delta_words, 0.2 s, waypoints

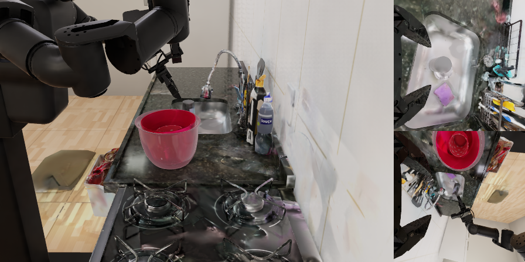R -70 236 1176, -1 60 80, -15 -79 59, 95. L -74 560 1615, 52 85 8, 16 -1 -99, 94. Camera 747, 0 41 91, 100 0 0

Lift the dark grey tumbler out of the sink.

R up 1 tipaway 0 close 1 L right 25 down 44 away 8 tipaway 0 open 1
